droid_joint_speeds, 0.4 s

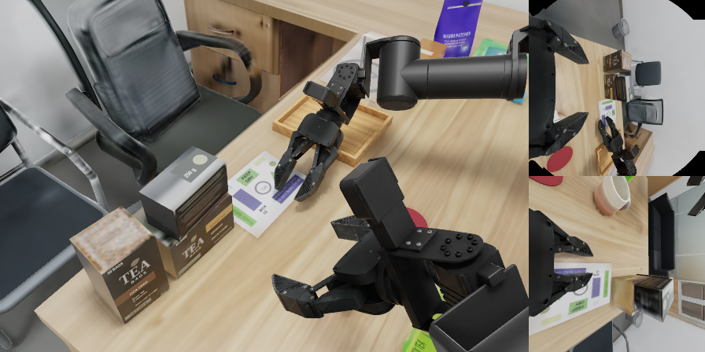R joints -41 -14 38 -51 4 2 66, 534 2 28, 3 77 -64, 100 -4 0, 42. L joints 21 16 17 -160 48 80 19, 374 220 198, 80 -14 -59, -15 -99 3, 108. Camera 208 523 685, 42 -57 -71, -81 -59 0

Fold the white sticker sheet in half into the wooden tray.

[-0.05, 0.03, 0.10, 0.18, -0.07, -0.10, -0.08, 0.61, 0.00, 0.00, 0.00, 0.00, 0.00, 0.00, 0.00, 0.00]
